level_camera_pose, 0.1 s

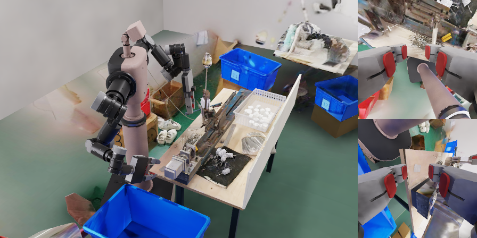R -140 1293 1370, 40 61 68, 32 -79 52, 64. L 82 1137 1767, 13 98 -16, -25 -13 -96, 56. Camera 1346, 0 56 83, 100 0 0
R465823593540561568532421552064 L521784692513598484475487404056

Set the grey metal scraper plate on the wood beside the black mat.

L521784692513598484476487404054
